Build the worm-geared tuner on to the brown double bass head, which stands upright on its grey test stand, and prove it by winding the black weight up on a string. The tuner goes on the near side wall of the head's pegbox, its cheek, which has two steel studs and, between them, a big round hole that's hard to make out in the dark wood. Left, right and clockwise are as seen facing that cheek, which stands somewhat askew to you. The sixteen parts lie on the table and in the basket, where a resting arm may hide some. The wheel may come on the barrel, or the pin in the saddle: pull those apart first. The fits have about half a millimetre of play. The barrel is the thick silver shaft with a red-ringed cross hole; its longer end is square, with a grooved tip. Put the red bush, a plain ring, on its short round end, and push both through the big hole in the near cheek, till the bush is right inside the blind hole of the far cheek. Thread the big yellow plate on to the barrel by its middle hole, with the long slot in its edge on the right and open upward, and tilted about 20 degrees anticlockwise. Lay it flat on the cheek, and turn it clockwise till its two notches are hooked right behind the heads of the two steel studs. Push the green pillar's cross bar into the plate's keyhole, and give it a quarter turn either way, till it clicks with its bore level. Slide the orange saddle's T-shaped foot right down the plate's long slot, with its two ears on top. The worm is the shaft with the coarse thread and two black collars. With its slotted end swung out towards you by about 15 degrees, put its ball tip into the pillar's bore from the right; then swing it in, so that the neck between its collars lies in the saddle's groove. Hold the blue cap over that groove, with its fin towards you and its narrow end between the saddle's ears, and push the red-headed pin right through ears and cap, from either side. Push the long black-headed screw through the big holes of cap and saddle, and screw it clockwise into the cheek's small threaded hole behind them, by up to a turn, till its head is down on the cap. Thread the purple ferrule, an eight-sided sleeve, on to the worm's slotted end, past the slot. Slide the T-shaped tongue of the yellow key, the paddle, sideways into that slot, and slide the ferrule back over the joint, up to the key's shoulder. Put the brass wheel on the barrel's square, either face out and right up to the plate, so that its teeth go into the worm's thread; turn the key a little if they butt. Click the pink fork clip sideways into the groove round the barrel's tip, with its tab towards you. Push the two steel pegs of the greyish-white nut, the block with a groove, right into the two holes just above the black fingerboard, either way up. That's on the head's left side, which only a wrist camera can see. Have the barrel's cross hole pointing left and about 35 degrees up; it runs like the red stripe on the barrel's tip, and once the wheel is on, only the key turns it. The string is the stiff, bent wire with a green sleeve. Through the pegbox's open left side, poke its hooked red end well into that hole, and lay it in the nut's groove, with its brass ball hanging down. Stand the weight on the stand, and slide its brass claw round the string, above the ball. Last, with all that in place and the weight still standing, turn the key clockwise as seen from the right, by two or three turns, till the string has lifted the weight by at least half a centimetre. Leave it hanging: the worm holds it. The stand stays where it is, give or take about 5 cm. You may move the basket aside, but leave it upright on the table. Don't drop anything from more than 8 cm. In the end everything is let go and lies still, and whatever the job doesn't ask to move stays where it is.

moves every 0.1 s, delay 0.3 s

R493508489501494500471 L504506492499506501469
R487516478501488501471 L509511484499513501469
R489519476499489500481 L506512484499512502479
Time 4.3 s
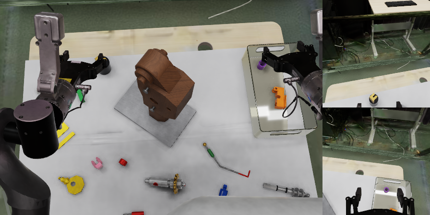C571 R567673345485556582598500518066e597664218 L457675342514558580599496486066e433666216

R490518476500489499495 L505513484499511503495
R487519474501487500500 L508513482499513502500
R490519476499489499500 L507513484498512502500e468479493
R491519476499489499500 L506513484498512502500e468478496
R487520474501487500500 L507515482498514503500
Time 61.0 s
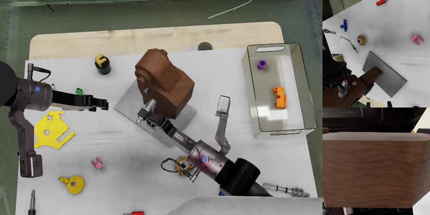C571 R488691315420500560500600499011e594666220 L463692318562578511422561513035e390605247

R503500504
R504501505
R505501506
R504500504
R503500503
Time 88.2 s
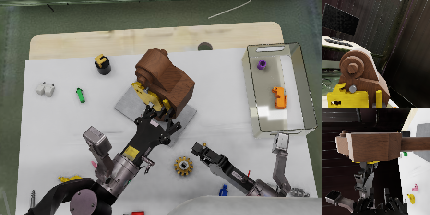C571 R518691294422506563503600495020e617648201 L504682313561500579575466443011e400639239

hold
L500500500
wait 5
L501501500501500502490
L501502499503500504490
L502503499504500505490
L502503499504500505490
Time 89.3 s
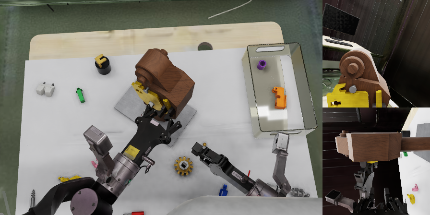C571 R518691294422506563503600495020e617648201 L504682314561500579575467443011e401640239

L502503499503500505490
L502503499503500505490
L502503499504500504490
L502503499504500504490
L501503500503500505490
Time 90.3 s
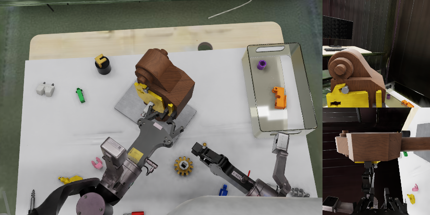C571 R518691294422506563503600495020e617648201 L505685313561501579579490439011e402641239

L501502500501500502490
L501502500502500502490
L501502500502500502490
L500502500501500502490
L500502500501500502490
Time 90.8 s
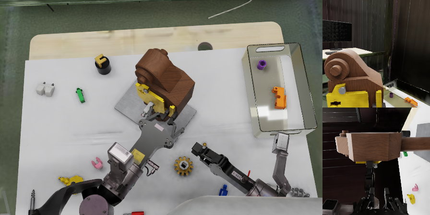C571 R518691294422506563503600495020e617648201 L506686313561500580579496439011e402642239

L500502500502500503490
L500502500502500503490
L500502500502500502490
L500502500502500502490
L500503500501499503490
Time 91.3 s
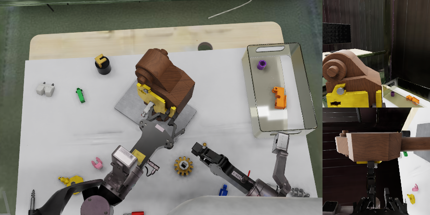C571 R518691294422506563503600495020e617648201 L506687312561500579579502439011e403642239

L500503500
L500502500
L500502500
L500502500
L500502500
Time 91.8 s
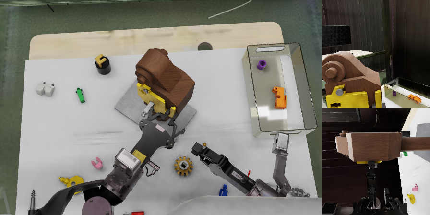C571 R518691294422506563503600495020e617648201 L506687312560500580580505440011e403643239

L500502500
L500502500
L500502500
L500502500500500500514
L500502500
L500502500500500500496
L500501500500500500491
L500501500500500500494
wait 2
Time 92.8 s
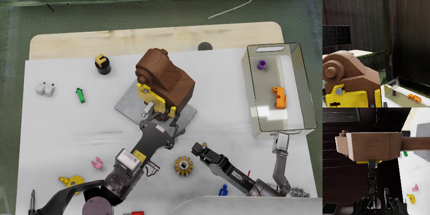C571 R518691294422506563503600495020e617648201 L506687312560500580580505440012e403643239

hold
hold
L499501499
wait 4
L492500491499499501500
L485499483
L476498480496494500518
L471496481494490500518
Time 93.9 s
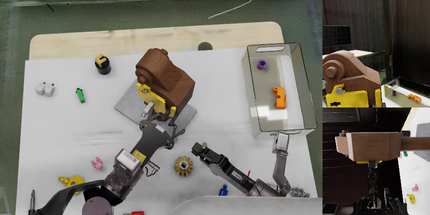C571 R518691294422506563503600495020e617648201 L504687310560501580580505440012e401641238

L478496484495492500512
L476498487494490500500
L469499488492486500500
L480500491494491500500
L481502495495491500500
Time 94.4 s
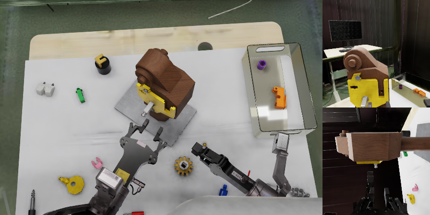C571 R518691294422506563503600495020e617648201 L491686303547507588588501453029e397636232

L472505497493487500500
L469509499491485500500
L470512503492485500500
L472515508492485500500e502506491
L473518511492485500500e504509491
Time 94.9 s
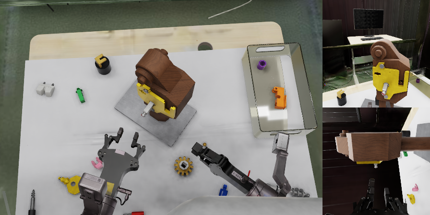C571 R518691294422506563503600495020e617648201 L477688301526519595597497475029e394633228

L484511507496491500500
L487513510496492500500
L482520515494489500500
L485515516496490500500
L486516517496491501500e509514496
